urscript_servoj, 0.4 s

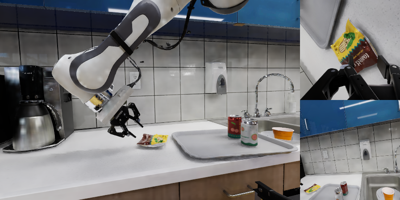R joints 33 43 23 -89 -52 93 51, 491 357 83, 25 -67 -70, -26 65 -72, 45. Camera -71 427 234, 97 -22 -6, -22 -97 -3
servoj([0.5811, 0.7526, 0.3948, -1.5598, -0.9082, 1.6290, 0.8938])
rq_move(124)

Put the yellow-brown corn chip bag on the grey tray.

servoj([0.6459, 0.8489, 0.3594, -1.4265, -0.9486, 1.5583, 0.8852])
